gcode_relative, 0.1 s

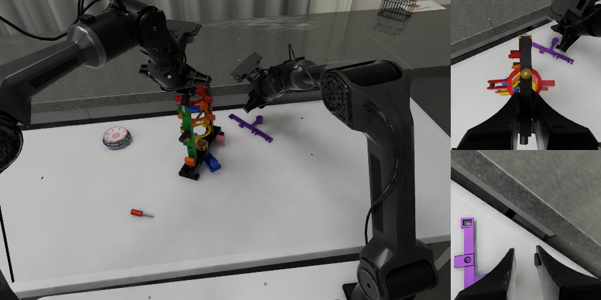R 553 -177 72, 65 7 -76, 51 -78 37, 18. L 392 9 227, 54 -27 -80, -44 -90 0, 12. Camera -172 -31 582, 72 -4 -70, -9 -99 -4

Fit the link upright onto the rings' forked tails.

T1 G91 G1 X0.0 Y4.3 Z-1.6 A0.3 B1.7 C-0.2 S18.1
T2 G91 G1 X0.0 Y0.0 Z0.0 A0.0 B0.0 C0.0 S0.0
